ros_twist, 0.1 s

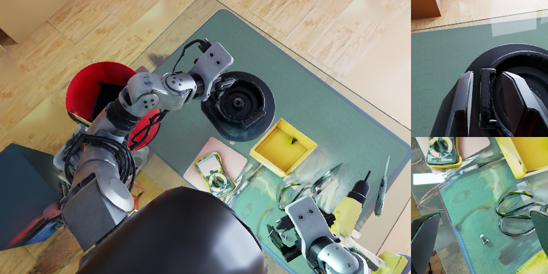R 218 -101 168, 17 50 -85, 95 -32 0, 81. L 353 201 199, 82 -14 -56, -16 -99 0, 26. Camera 100 25 765, 20 19 -96, 70 -71 0

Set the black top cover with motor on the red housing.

right_twist: {linear: {x: 0.000, y: 0.000, z: 0.000}, angular: {x: 0.00, y: 0.00, z: 0.00}}
right_gripper: {position: 0.081}
left_twist: {linear: {x: 0.012, y: -0.003, z: -0.064}, angular: {x: 0.00, y: -0.03, z: 0.00}}
left_gripper: {position: 0.025}
